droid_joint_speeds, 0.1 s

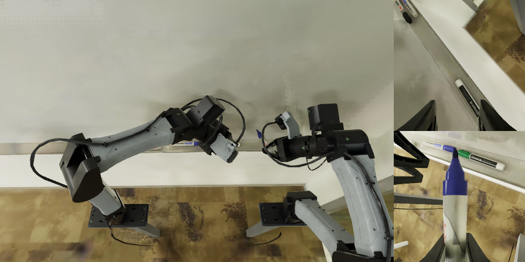R joints 3 49 57 -75 -36 -8, 158 -203 213, 28 60 -75, 40 -78 -48, 16. L joints -56 95 78 -36 18 76, 198 -84 174, 6 -64 -76, -64 56 -52, 36. Camera -131 7 844, 49 2 -87, -1 -100 -2

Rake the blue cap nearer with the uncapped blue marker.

[-0.01, -0.01, -0.01, 0.00, -0.02, 0.00, 1.00, 0.04, -0.03, -0.46, 0.43, -0.22, -0.64, 0.62]
